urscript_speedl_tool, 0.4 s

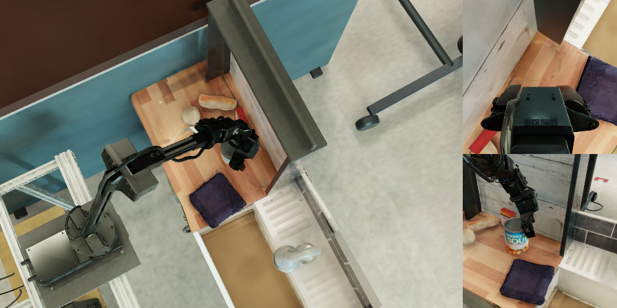R 45 1179 273, 28 94 -17, -54 1 -84, 48. Camera 1353, 0 97 23, 100 -1 0

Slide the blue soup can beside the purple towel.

speedl(in_tool([-0.071, -0.024, -0.025, 0.33, 0.02, -0.94]), a=5)
rq_move(1)
